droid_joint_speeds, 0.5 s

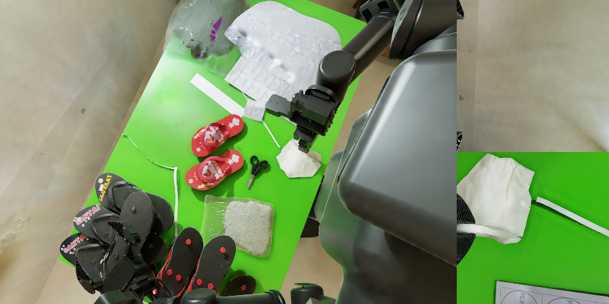R joints 15 -58 44 -146 -128 13 -90, 32 -131 64, -30 10 -95, -22 -98 -4, 9. L joints 13 8 25 -127 7 35 -36, 486 323 210, 93 -28 -25, -28 -96 2, 105. Camera 220 84 810, 6 -14 -99, -93 -37 0

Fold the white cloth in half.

[-0.24, -0.07, 0.26, -0.04, -0.01, -0.16, 0.02, 1.00, 0.00, 0.00, 0.00, 0.00, 0.00, 0.00, 0.00, 0.00]
